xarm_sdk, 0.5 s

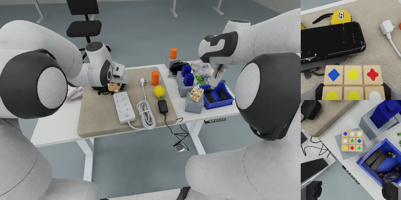R 436 -397 239, 0 0 -100, 77 -64 0, 77. L 570 119 170, 32 -10 -94, -30 -95 0, 56. Camera -119 -2 728, 69 -8 -72, -12 -99 0
right.set_servo_cartesian([435.5, -397.4, 239.4, 179.8, 0.0, 50.2])
right.set_gripper_position(834)
left.set_servo_cartesian([569.5, 119.4, 169.5, 179.8, -19.4, -17.6])
left.set_gripper_position(610)

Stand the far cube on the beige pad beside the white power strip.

right.set_servo_cartesian([435.8, -397.4, 239.3, 179.8, 0.0, 50.2])
right.set_gripper_position(850)
left.set_servo_cartesian([487.3, 155.9, 177.3, 180.1, -20.0, -25.3])
left.set_gripper_position(548)
